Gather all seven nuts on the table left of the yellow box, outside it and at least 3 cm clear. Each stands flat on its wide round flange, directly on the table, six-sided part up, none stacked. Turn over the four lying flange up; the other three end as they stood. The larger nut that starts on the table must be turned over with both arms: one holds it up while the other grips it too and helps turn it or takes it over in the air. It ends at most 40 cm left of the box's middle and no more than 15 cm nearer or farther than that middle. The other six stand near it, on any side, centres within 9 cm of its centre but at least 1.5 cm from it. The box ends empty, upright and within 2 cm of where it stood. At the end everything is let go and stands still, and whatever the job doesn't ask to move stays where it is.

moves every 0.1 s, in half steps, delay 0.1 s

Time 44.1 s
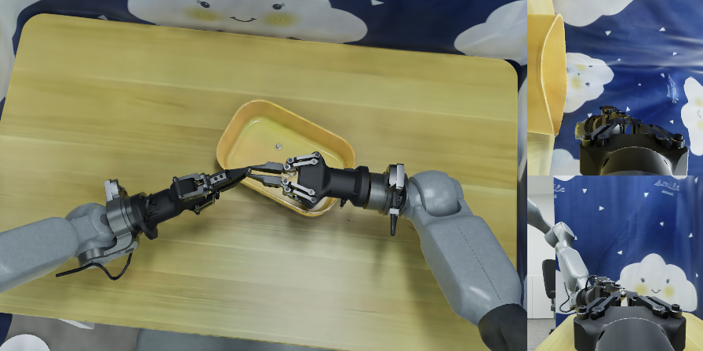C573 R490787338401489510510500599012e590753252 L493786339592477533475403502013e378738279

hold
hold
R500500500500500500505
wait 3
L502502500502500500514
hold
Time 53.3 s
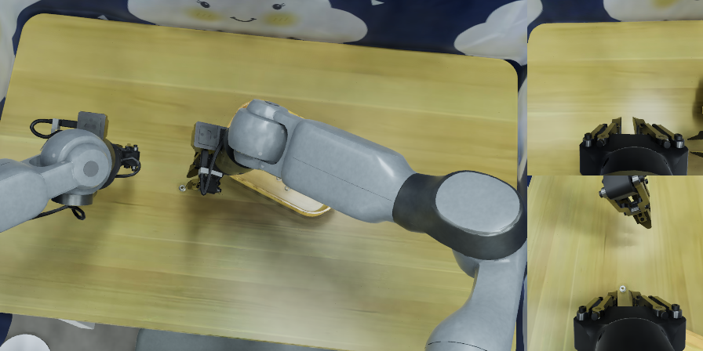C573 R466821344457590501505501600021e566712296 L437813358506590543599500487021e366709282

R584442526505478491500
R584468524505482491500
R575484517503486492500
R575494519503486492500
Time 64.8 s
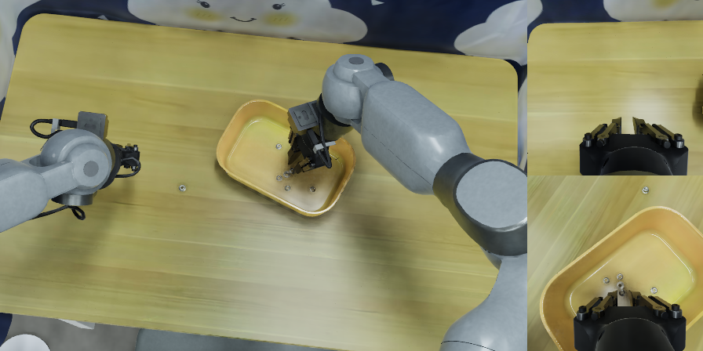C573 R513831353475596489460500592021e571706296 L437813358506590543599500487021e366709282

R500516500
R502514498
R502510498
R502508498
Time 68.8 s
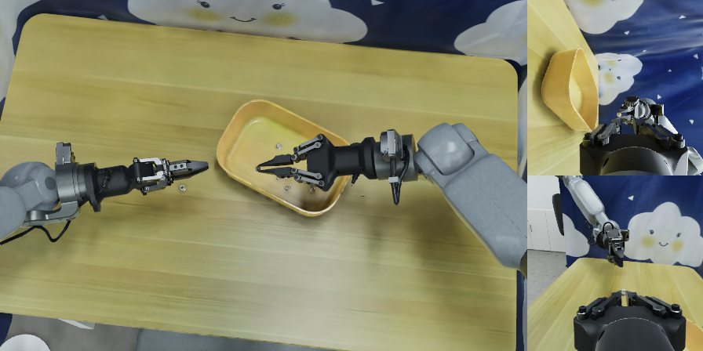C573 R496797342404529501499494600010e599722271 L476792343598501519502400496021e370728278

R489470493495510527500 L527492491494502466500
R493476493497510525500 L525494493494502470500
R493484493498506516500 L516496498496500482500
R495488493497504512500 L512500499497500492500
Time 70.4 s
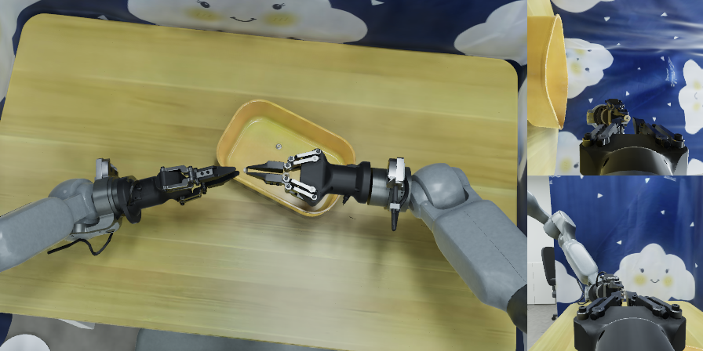C573 R491787338401499510510500599010e599738260 L488788339595475517474403502021e383739283

hold
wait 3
L504498501
L508496501
L516494500
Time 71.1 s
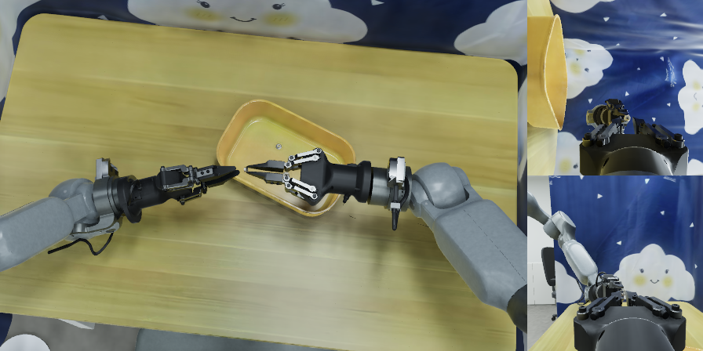C573 R491787339401499510510500599010e599738260 L488788340595475517474403501021e383739283

L516494500
L514492500
L512494501
L512496501
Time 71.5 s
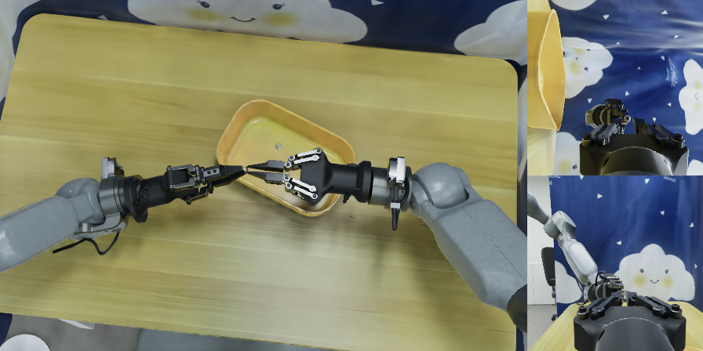C573 R491787339401499510510500599010e599738260 L491787339595475517474403502021e383739283

L512496501
L510496501
L508496501
L506498499
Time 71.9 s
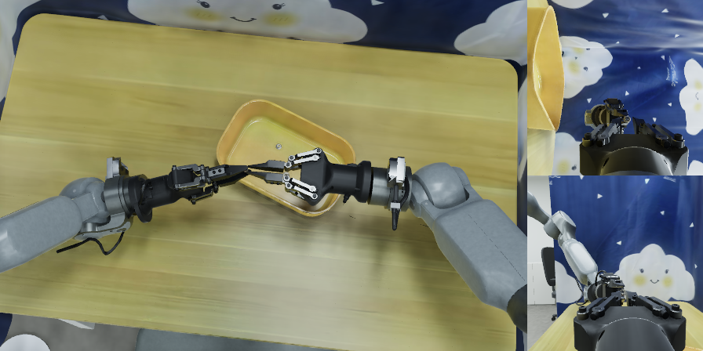C573 R491787339401499510510500599010e599738260 L493786339595475517474403502021e384739283

hold
L500500502500498500486
L500500502500498500486
L500500500498500500491e501492506
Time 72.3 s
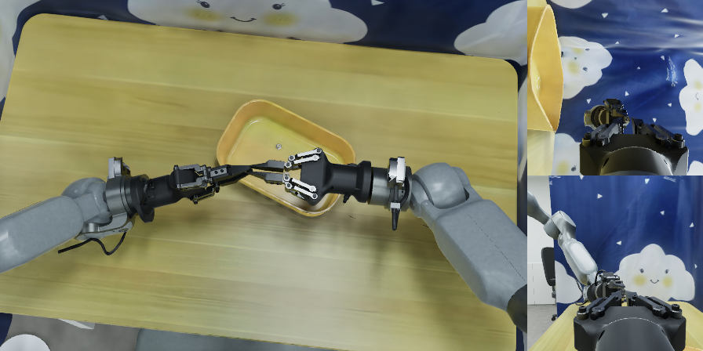C573 R491787339401499510510500599010e599738260 L494786339595475518474403501014e384739284

Le501492508
hold
hold
hold
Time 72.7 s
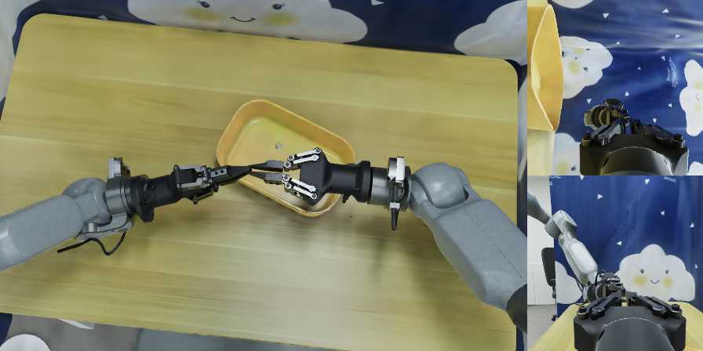C573 R491787339401499510510500599010e599738260 L494786339595475518474403502011e384738284

hold
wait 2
R500502500500502498504
hold
hold
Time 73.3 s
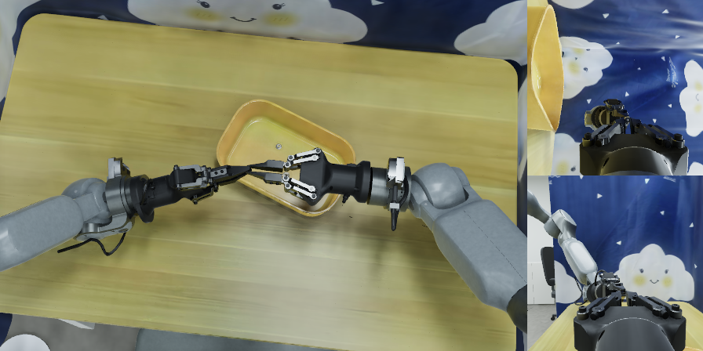C573 R491787339401499511511500599012e599738260 L494786339595475518474403502011e384738284

hold
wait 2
R500498500500500500508 L498502500
R502498500500498500508 L494502501
R512498499502498498506 L484510502503500506500
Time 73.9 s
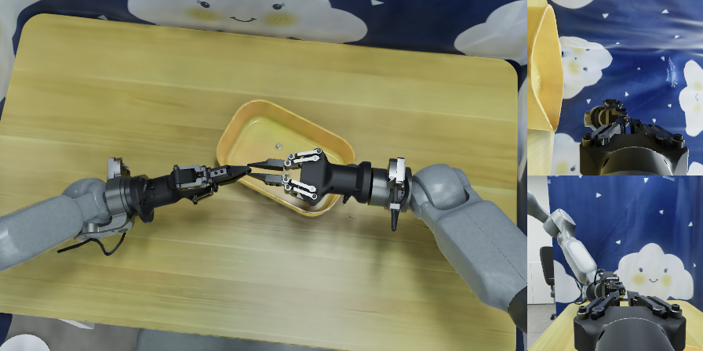C573 R491787339401500511511500599017e599737259 L493785339595475518474403502011e383737284

R522498501 L474516503504500514500
R525506503501500490500e512496486 L467524508507500525500
R523514507500500482500e513492488 L469526508508500533500
R518516512499498478500 L471526510510500535500
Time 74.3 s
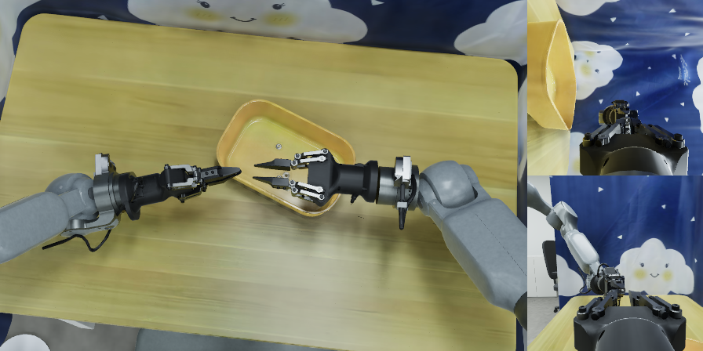C573 R495789338401505510510500600021e601736259 L489790340598487517487401499011e379733284

R511522511501498476500 L472524505511502537500
R508520513501498476500 L472526505509502537500
R509522509501496476500 L473524507511500537500
R509522511501496476500 L474526505511500537500
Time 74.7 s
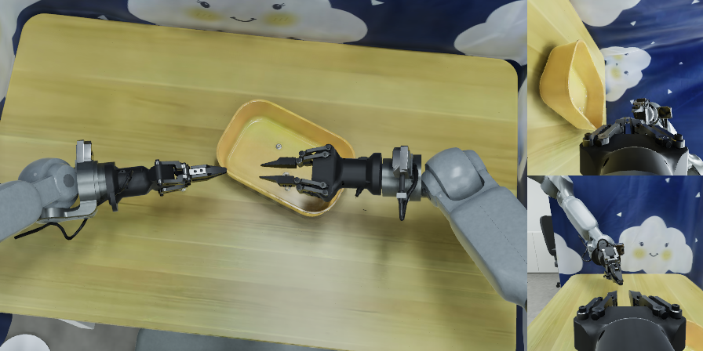C573 R497795340403523508508499600021e603732259 L482796342598513516514401492011e372724282

R509520511501496476500 L474524505509502537500
R507522511501496476500 L474524505511502537500
R507522511501498476500 L475522507511502537500
R507522511501498476500 L474524505509502537500
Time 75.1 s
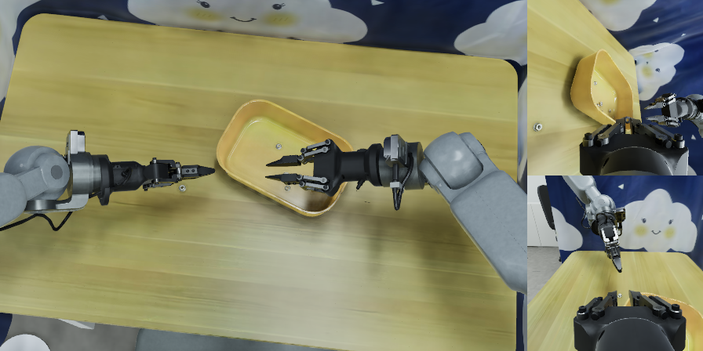C573 R500801342409540506506498600021e603728262 L476803344591539518541410485011e367716281

R505520509501496476500 L474522505511502537500
R505522511501496476500 L474524503511500537500
R501520510501496476500 L474524505508500535500
R501522510501496476500 L476524505508502535500
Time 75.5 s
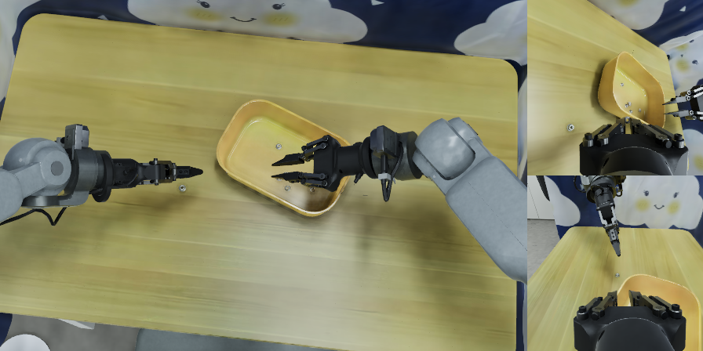C573 R503807344417556505504498600021e603724266 L470809345577561521564426480011e365710280

R501520510501494476500 L475526507511502537500
R501520510499494476500 L476526505511502537500
R501520510501496476500 L478526503509502537500
R501522510501496476500 L478526505509502537500
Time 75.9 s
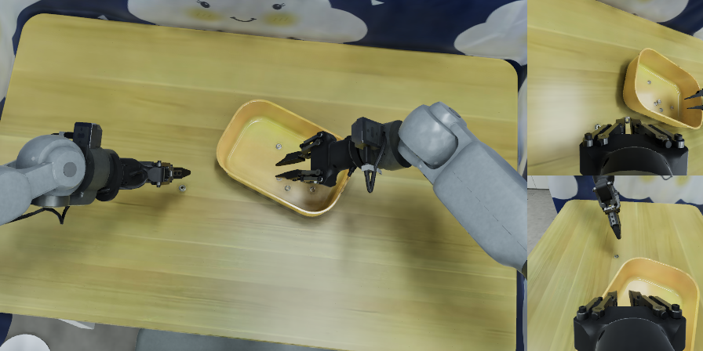C573 R505812346429570502501498600021e600721270 L464815347557578525582448475011e365707282

R501522508501496476500 L478524505511502537500
R501522510499494476500 L476526505511502537500
R501524510499494476500 L476526505509502537500
R501524512501496476500 L479526507508502535500
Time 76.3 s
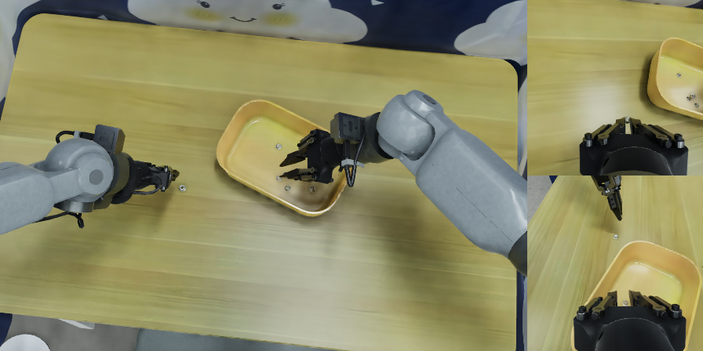C573 R507818347443582501499498600021e596719275 L458820348534589531593475472011e370707287

R501524510501496476500 L479528507508502535500
R501522510499496478500 L482532504507502527500
R499518508500496482500 L490532503504502516500e522522513
R499514506500496484500 L488532501501500510500e515522506
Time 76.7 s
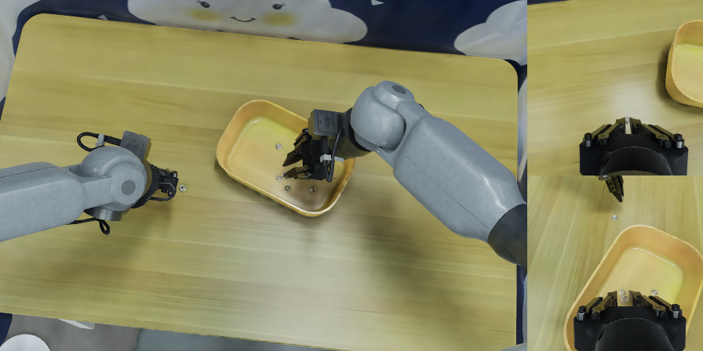C573 R509823349457590499497499600021e591717281 L454826350515592536595496470011e376708293

R499506504501498492500 L494520501501500506500
R499506504499498492500 L498514502
R502508504499498490500 L496516500
R499508504501498492500 L498518498
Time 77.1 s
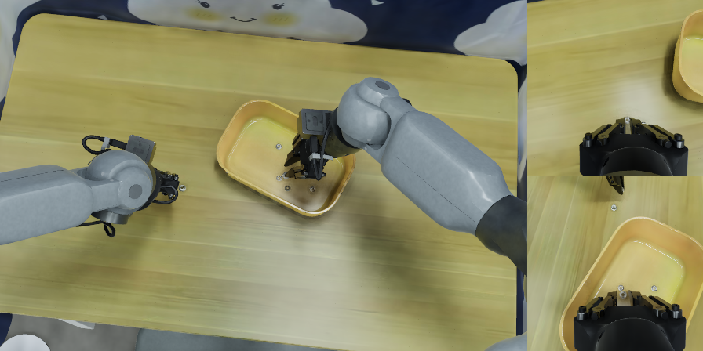C573 R510825350465593499496500600021e588716284 L453829350512592536595500470011e378711293

R499506504501498492500 L500516498
R500508504499498492500 L498516500
R497504504 L498512500
R499504504501500494500 L498510500
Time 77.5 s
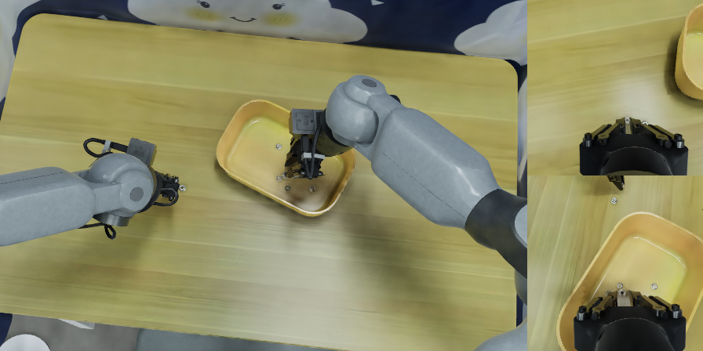C573 R510827350470595498494500600021e585716286 L453832350511593536595500470011e378712294

R502508504501500492500 L500508500
R496504502 L500508500500498500511
R496500500 L500504500500498500511
L498502498500500500509
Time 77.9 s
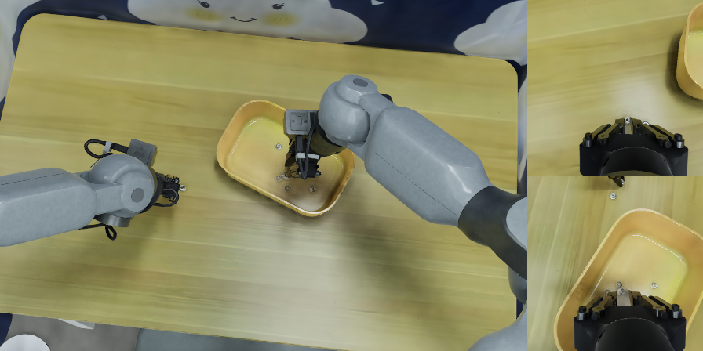C573 R510828351473596499494500600021e583715287 L453833350511592536595500470015e379713294

L498502500
hold
hold
hold
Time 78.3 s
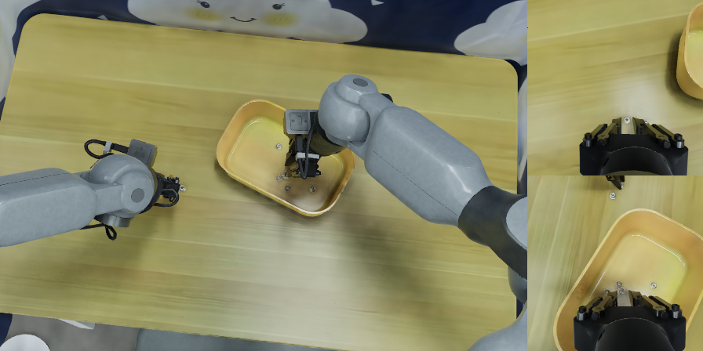C573 R510828351473596499494500600021e583715287 L453833350511592536595500470021e379712294

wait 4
R498508500 L500486500
R498514498 L500476500
R498516496 L504474501
R500518496 L504478500
R500516498 L502480500
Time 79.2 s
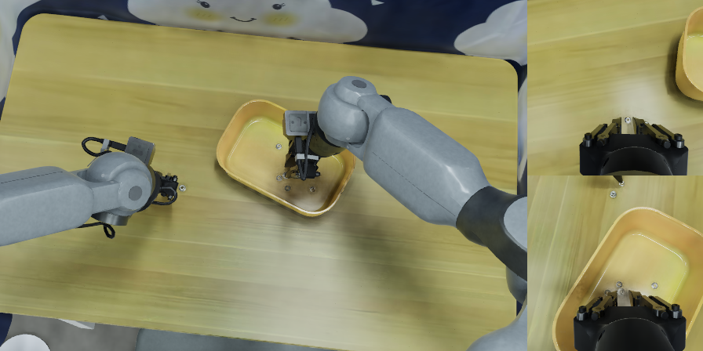C573 R510830351473596499494500600021e583716287 L453830350511592536595500470021e378711293

R498514498 L502482500
R498514498 L504482501
R498514498 L504484500
R500512498 L504486501
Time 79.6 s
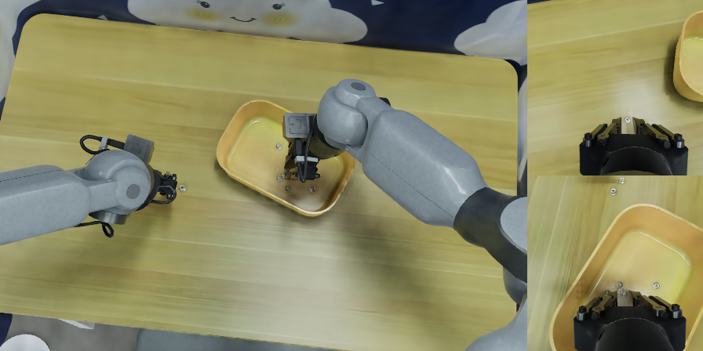C573 R510832351473596499494500600021e582717287 L453827350511593536595500470021e377710293

R498510498 L502492500
R498512500e493498505
R498510500e493496505
hold
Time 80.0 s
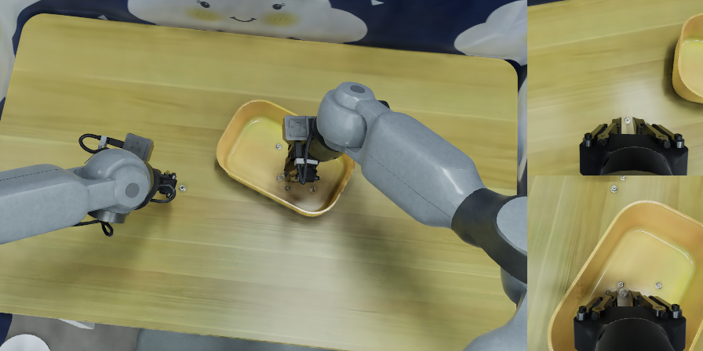C573 R510834350473596498494500600021e581718287 L453826350511592536595500470021e376709293

R500500502500500500488
R498500502500500500488
R498500502500500500491
hold
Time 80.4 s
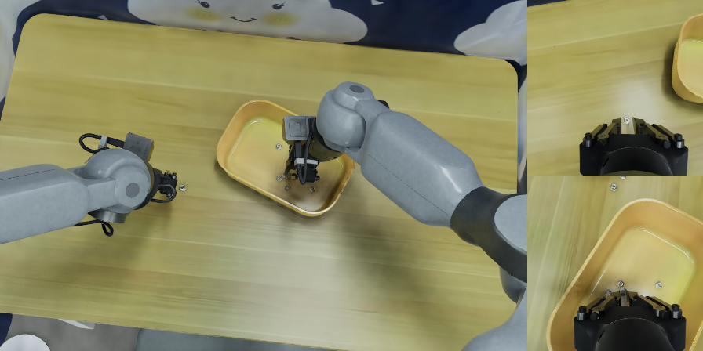C573 R510834350474596498494500600013e581717288 L453826350511592536595500470021e376709293

hold
hold
R500498500500500500505
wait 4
R500490498 L504498500500500496500
R500482498 L508494499497500490500
R498466498501500506500 L512486497495500478500
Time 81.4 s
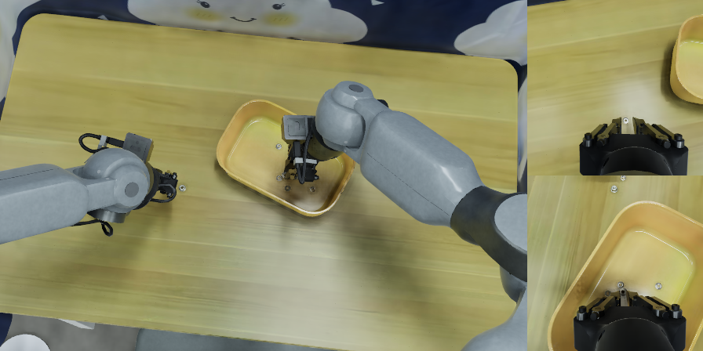C573 R510833350474596498494500600013e582717288 L454826350513592536595498470021e375709292

R496456499501502512500 L516478496492498471500
R496458499500502520500 L514476496492498467500
R496464497501504524500 L520474496492498465500
R497470494501506526500 L512476497492498467500
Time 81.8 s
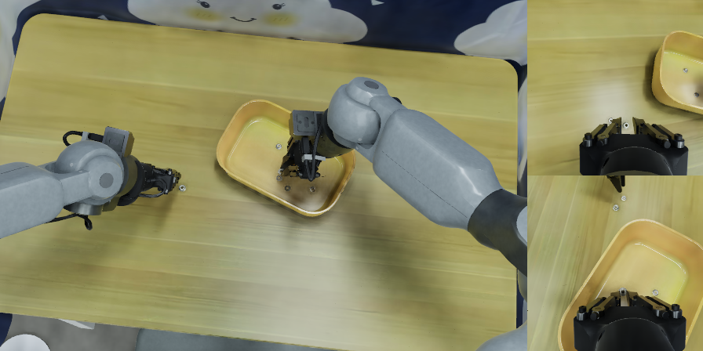C573 R508825349464593498494499600013e587715285 L458821348534589531592475471021e370708287

R495472491501504526500 L515478494492498465500
R495472493499504526500 L516478496492498465500
R493472493499504526500 L513480494490498465500
R495474493499506526500 L513480494490498465500
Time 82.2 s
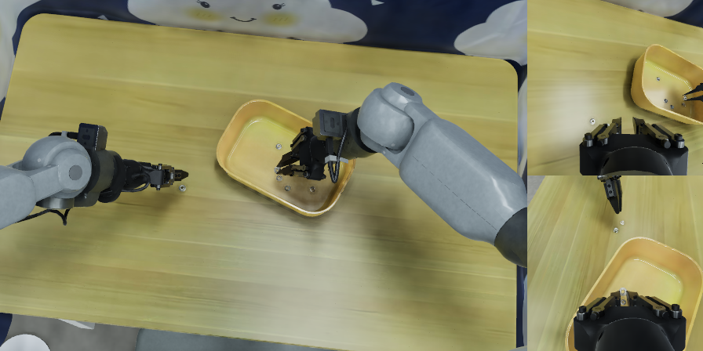C573 R505819348447585500496498600013e594716279 L463815347556579525582450473021e365708281

R495474491501506526500 L512480497492498467500
R495474493501504526500 L511482495492498467500
R495472493499504526500 L513480494490498465500
R495474493499504526500 L511482495490498465500
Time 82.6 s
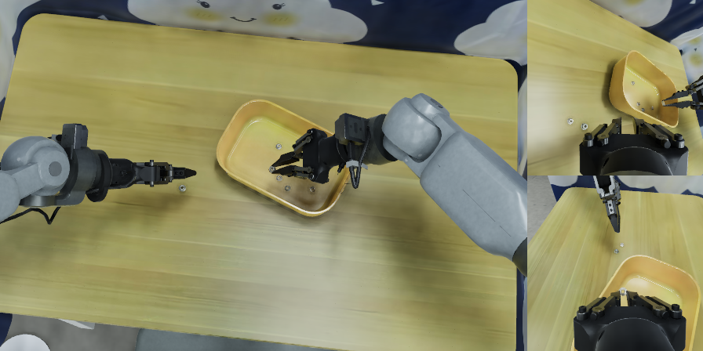C573 R502812346431573501499497600013e599719273 L467810345575563521566429478021e364710279

R497476492501506526500 L512482497492498467500
R495478491499506526500 L515482494490498467500
R495478491499504526500 L517480494490500465500
R493478491499504526500 L518482496492500465500
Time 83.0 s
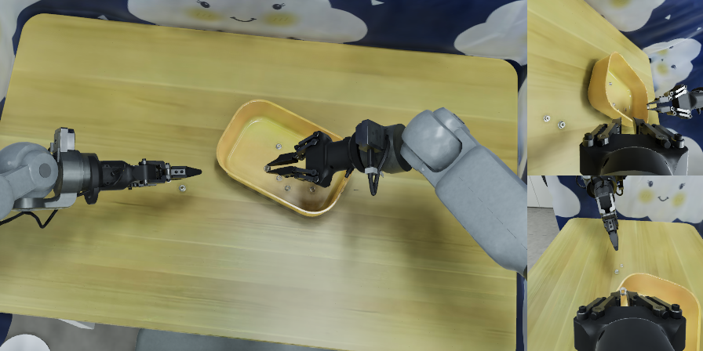C573 R500806345419558503502497600013e601722268 L471804344589543518546413483021e365714279

R495478493499506524500 L516484496490498467500
R493478491499504524500 L515484494490498467500
R493478491499504526500 L515482494490498465500
R493478491499504526500 L517482494490500465500
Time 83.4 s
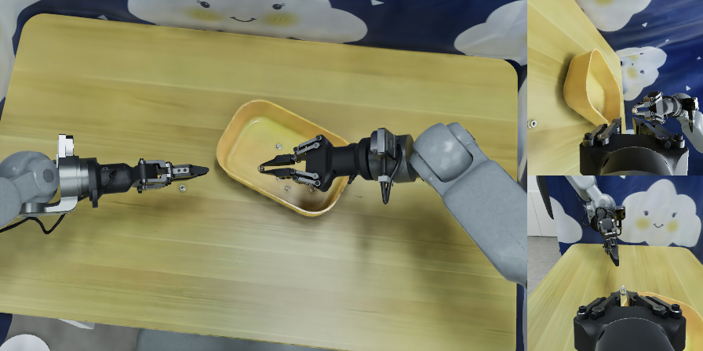C573 R497800343409542505504497600013e602726265 L475798343597520516522403490021e369721280

R493480489499504524500 L517484494492500465500
R491478491501504524500 L517482494492498465500
R491478491501504526500 L517484492490498467500
R491478491499504526500 L517484494490500469500
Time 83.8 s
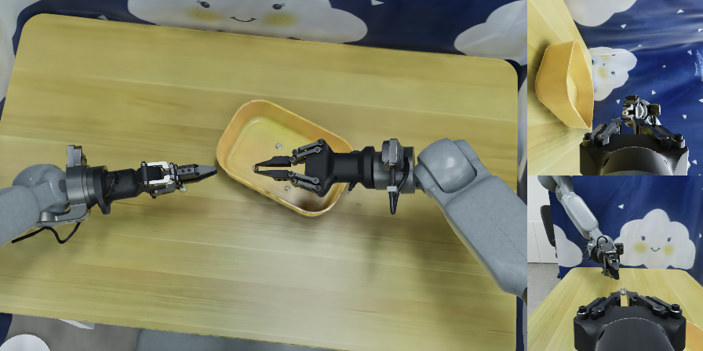C573 R494794341403524508507497600013e602731262 L479793341599495516495400496021e375730282

R489478489497504527500 L520482496492500469500
R489482491498504520500 L520490496493498479500
R491492493500502514500 L520498496497498490500
R494492497499502512500 L514496496
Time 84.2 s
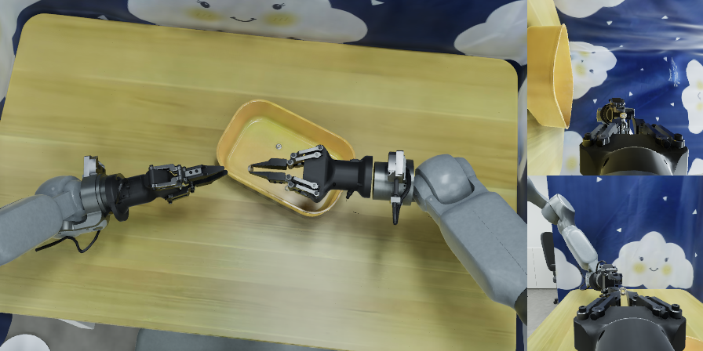C573 R492789340401508510510499600013e600736260 L483789340596478517477403501021e381737283

R496494499499502510500 L514494496500500496500
R498496496501502506500 L514496496
R498496498501500506500e492522487 L514498496
R498494498501500506500e490526485 L514498496
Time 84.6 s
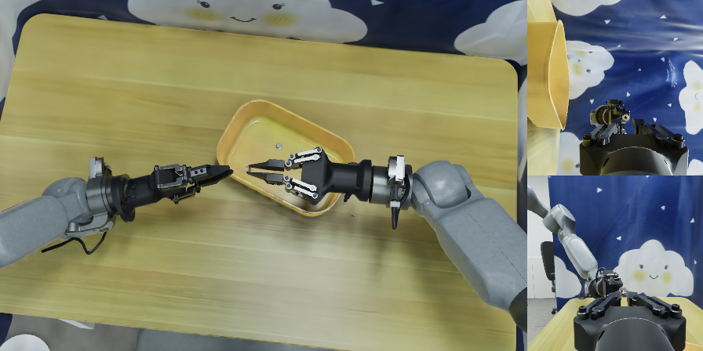C573 R491788339401502510510499599013e599738259 L486788340595476517475403501021e382737283

R496496500499502506500 L514498496
L510498497
L506500497
hold
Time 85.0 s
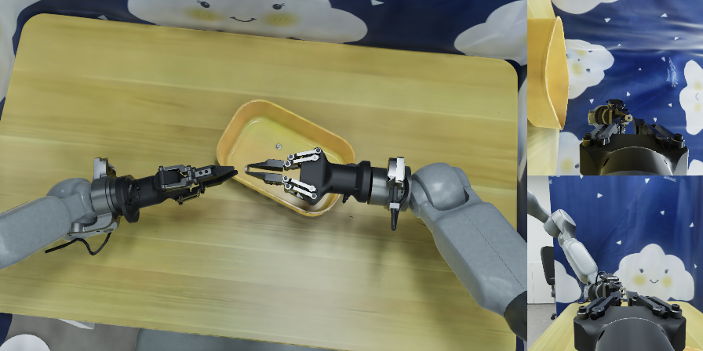C573 R491787339401499511511500599013e598741257 L487788340595476517475403501021e382738283

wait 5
L504498501500500498500
L510494501
L514492502
L514492502
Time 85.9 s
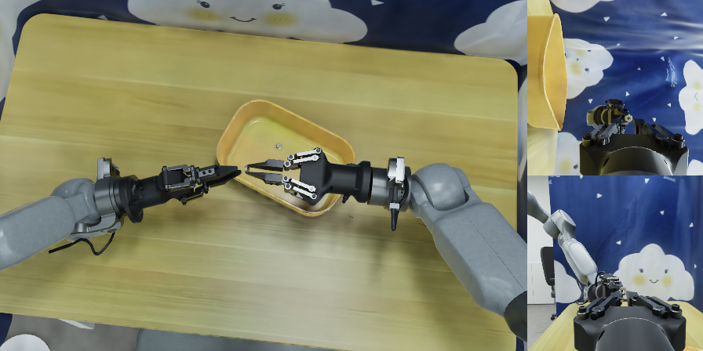C573 R491787339401499511511500599013e598741257 L489787340595475517474403502021e383738284

L514490502
L508492501
L508494501
L510496501
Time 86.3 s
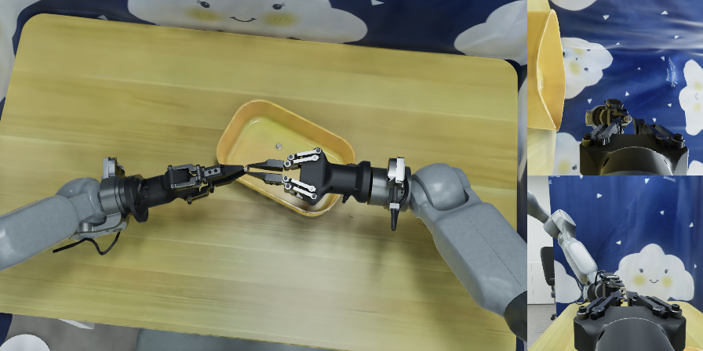C573 R491787339401499511511500599013e598741257 L491786340595475517474403502021e383738284

L512494501
L510494501
L508494501
L504496500
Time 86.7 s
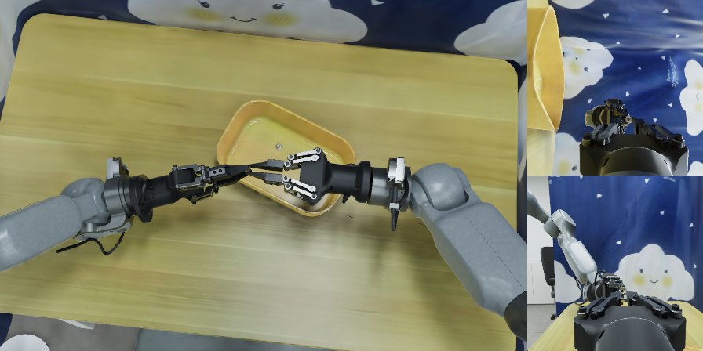C573 R491787339401499511511500599013e598741257 L493786339595475517474403502021e384738284

hold
L500498502500500500488
L498498502500500500488
L498498502500500500492
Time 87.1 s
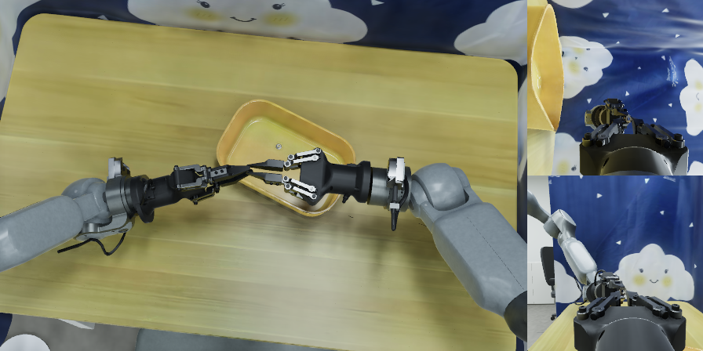C573 R491787339401499511511500599013e598741257 L494786339595475517474403502015e384738284

hold
hold
hold
L500500500500500500505
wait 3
R500500500500500500514
hold
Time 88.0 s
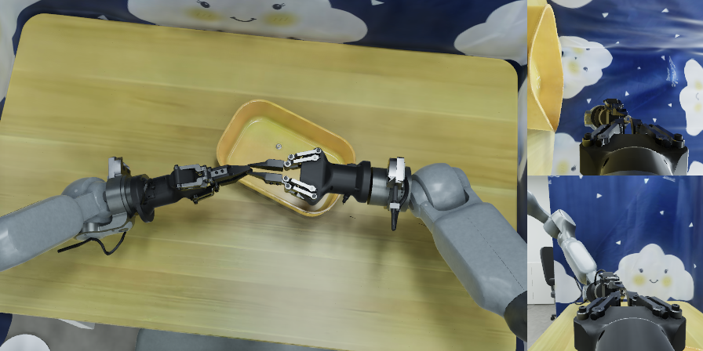C573 R491787339401499511511500599014e598741257 L494785339595475517474403502013e384738284

hold
R500500500500500500491
R500500500500500500489
R500500500500500500492
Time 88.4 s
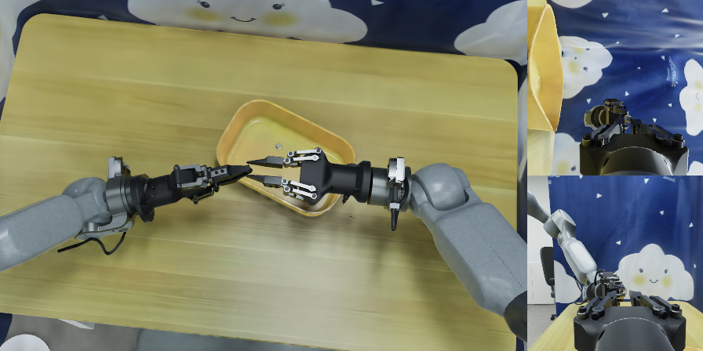C573 R491787339401499511511500599020e598741257 L494785339595475517474403502013e384738284

hold
hold
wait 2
R502500500500500500506 L498500500
R504500500500500500506 L494502501
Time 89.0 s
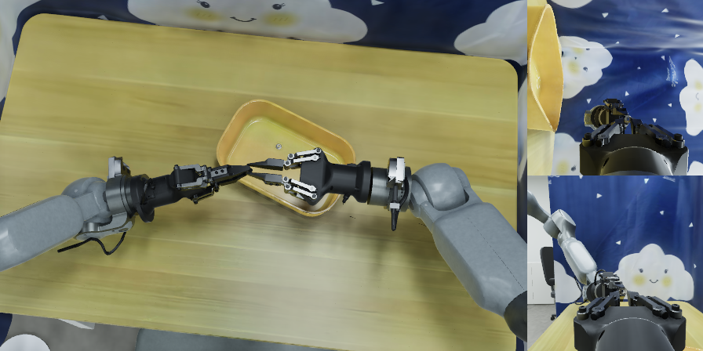C573 R491787339401499511511500599016e598741257 L494785339595475517474403502013e383738284

R514500498500500498505 L484508502501500506500
R524498499500500496500 L474516503501502512500
R530508500499500488500 L468522502505502524500
R531514504498500482500e520486485 L470528502508500533500
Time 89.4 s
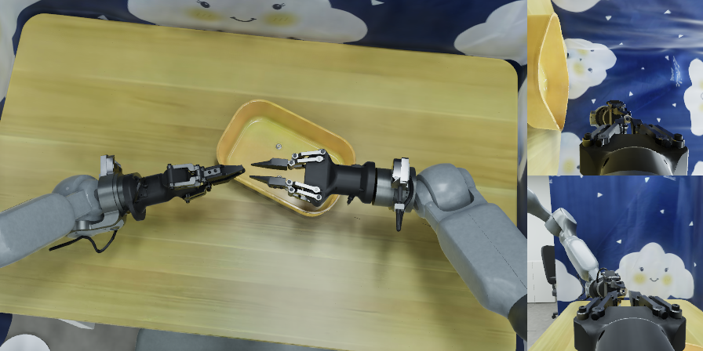C573 R493787338401501510510500599021e599740256 L490788340597481517481402501013e381735284

R527520507499502478500e521482487 L470526502511500537500
R523522509499502476500 L476524499511502537500
R521526504497500474500 L476522499510502535500
R521524507499500474500 L476524499510502535500
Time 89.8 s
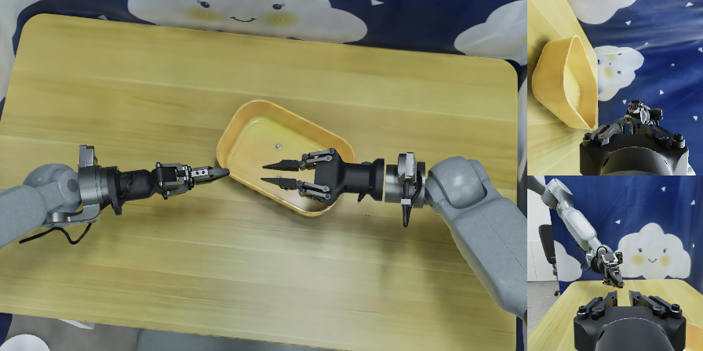C573 R498793339402518510511501599021e603736255 L484795341598507517508400494013e373726282

R521524505499500474500 L475524497509502537500
R521524505499502476500 L476522499509502537500
R521524505499500476500 L476522499511502537500
R523526505497500474500 L478524499511502537500
